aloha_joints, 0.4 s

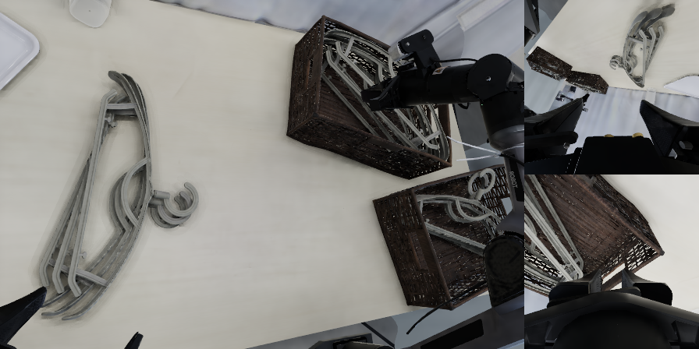R joints -6 114 -107 10 67 -36, 485 -302 204, 35 12 -93, -46 89 -6, 25. L joints -84 21 -30 38 62 114, 133 183 246, 60 -56 -57, 50 82 -28, 99. Camera 162 206 684, 26 -45 -85, -8 -89 45
[-1.474, 0.369, -0.525, 0.663, 1.087, 1.995, 0.99, -0.101, 1.996, -1.865, 0.183, 1.164, -0.622, 0.25]

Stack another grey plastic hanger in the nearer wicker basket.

[-1.474, 0.369, -0.525, 0.663, 1.087, 1.995, 1.00, 0.156, 2.031, -1.882, 0.118, 1.138, -0.966, 0.26]
